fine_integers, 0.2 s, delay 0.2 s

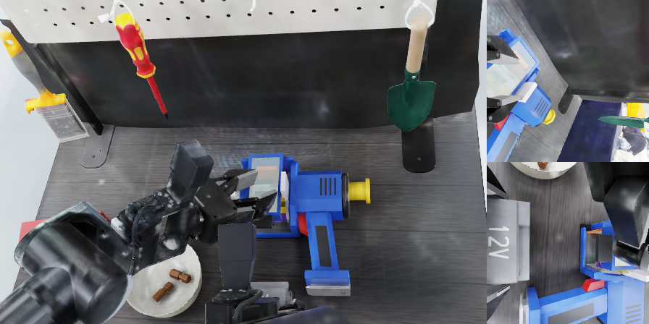R 390 -34 34, 45 3 -89, 6 -100 -1, 97. L 548 -26 104, 62 -61 -50, -70 -72 1, 40. Camera 154 -200 856, 49 23 -84, 12 -97 -19
39039,-3395,3375,-30372,-917,-7187,9721,54834,-2578,10374,22599,-9125,12914,4031

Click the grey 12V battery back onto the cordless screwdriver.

39209,-3304,3348,-30369,-908,-7262,8658,54415,-1999,9074,22607,-9247,12909,3986
